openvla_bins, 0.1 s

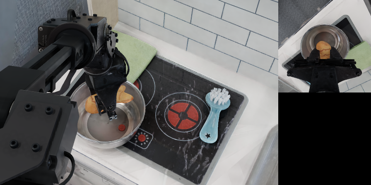R -55 12 631, 0 53 85, -37 -79 49, 22. Camera 611, 0 -55 -84

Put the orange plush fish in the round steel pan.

128 133 135 127 128 128 48
